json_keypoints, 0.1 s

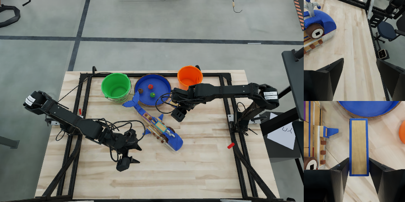R 81 -142 127, 16 20 -97, 77 -63 0, 31. L -170 83 170, -30 -69 -66, -94 10 33, 59. Camera -297 9 1021, 43 1 -90, -1 -100 -2
{"right": {"points": [61.1, -166.8, 242.7, 60.7, -126.1, 126.9, 100.4, -158.5, 126.7]}, "left": {"points": [-133.4, 165.8, 248.9, -206.5, 86.4, 183.3, -132.6, 78.9, 157.2]}}

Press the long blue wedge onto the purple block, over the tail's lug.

{"right": {"points": [60.4, -125.1, 258.5, 66.5, -89.3, 142.7, 93.9, -112.4, 142.6]}, "left": {"points": [-133.3, 165.8, 248.6, -206.2, 86.5, 182.9, -132.9, 79.0, 157.1]}}
